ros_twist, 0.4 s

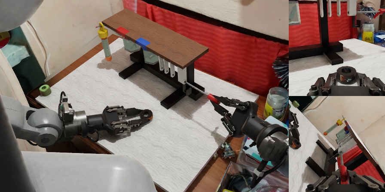R 438 -245 159, 79 59 -16, 46 -40 79, 15. L 479 -46 44, 40 -89 -23, -91 -41 -1, 39. Camera -123 -199 736, 69 16 -70, 12 -99 -12

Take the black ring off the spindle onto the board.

right_twist: {linear: {x: 0.000, y: 0.000, z: 0.000}, angular: {x: 0.00, y: 0.00, z: 0.00}}
right_gripper: {position: 0.000}
left_twist: {linear: {x: -0.002, y: 0.000, z: -0.005}, angular: {x: 0.00, y: 0.00, z: 0.00}}
left_gripper: {position: 0.034}
